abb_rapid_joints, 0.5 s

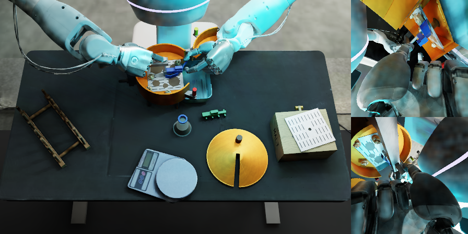R joints 98 -58 -18 111 -85 20 24, 292 -54 209, -49 32 -81, -62 -78 7, 16, tips -43 -84 196, -42 -108 197, -24 -78 97, -3 -79 92, 16 -86 82. L joints 31 -66 9 116 -74 -41 18, 282 58 147, 7 -94 -33, 100 8 1, 26, tips -44 80 194, -43 114 194, -24 80 99, -4 81 93, 15 86 83. Camera 988 7 1223, -43 1 -91, 2 100 0
T_ROB_R: MoveAbsJ [98.2,-58.0,-17.9,111.1,-84.6,19.6,24.1], vmax, fine, tool0;
T_ROB_R: g_MoveTo 15.7;
T_ROB_R: Set_thumb [-43.4,-83.9,196.5];
T_ROB_R: Set_index [-41.5,-107.9,196.8];
T_ROB_R: Set_middle [-24.4,-78.1,97.4];
T_ROB_R: Set_ring [-3.2,-79.2,92.0];
T_ROB_R: Set_little [15.8,-85.8,81.6];
T_ROB_L: MoveAbsJ [31.4,-66.0,9.3,116.5,-74.3,-41.1,17.7], vmax, fine, tool0;
T_ROB_L: g_MoveTo 25.5;
T_ROB_L: Set_thumb [-44.5,80.4,193.9];
T_ROB_L: Set_index [-43.1,114.3,193.6];
T_ROB_L: Set_middle [-23.9,79.8,98.6];
T_ROB_L: Set_ring [-4.3,80.8,92.8];
T_ROB_L: Set_little [14.6,85.9,82.6];

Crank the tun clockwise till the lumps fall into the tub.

T_ROB_R: MoveAbsJ [98.2,-58.1,-17.9,111.3,-84.9,19.5,24.1], vmax, fine, tool0;
T_ROB_R: g_MoveTo 6.1;
T_ROB_R: Set_thumb [-42.2,-85.8,195.6];
T_ROB_R: Set_index [-41.2,-106.7,196.3];
T_ROB_L: MoveAbsJ [31.9,-73.3,10.9,121.9,-71.0,-39.6,19.6], vmax, fine, tool0;
T_ROB_L: g_MoveTo 28.4;
T_ROB_L: Set_index [-43.0,114.0,193.5];
